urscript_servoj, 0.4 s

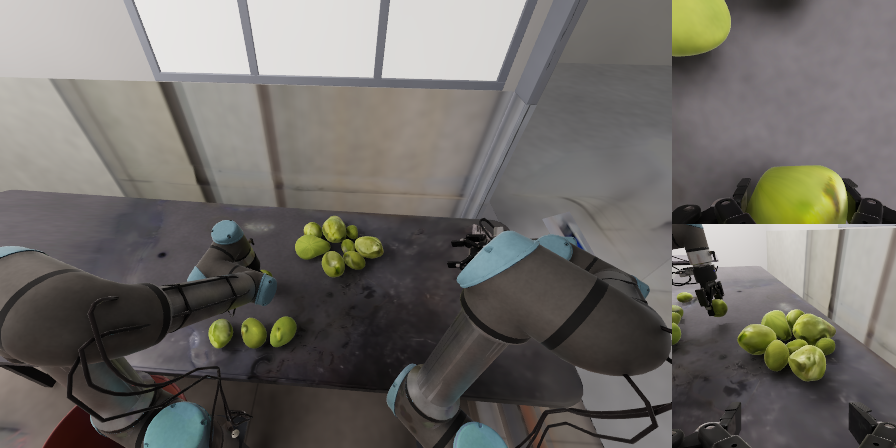R joints 45 -77 107 -80 -38 43, 531 -352 191, 29 83 -47, 95 -32 1, 87. L joints 72 -84 130 -146 -93 10, 470 279 51, 13 -9 -99, 47 88 -2, 73. Camera -102 -17 949, 70 4 -71, 6 -100 1
servoj([0.7785, -1.3395, 1.8656, -1.4007, -0.6597, 0.7562]) # right
rq_move(1) # right
servoj([1.2575, -1.4587, 2.2750, -2.5425, -1.6215, 0.1745]) # left
rq_move(41) # left

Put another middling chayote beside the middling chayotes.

servoj([1.4321, -1.5446, 2.4125, -2.5924, -1.6368, 0.2426]) # left
rq_move(158) # left
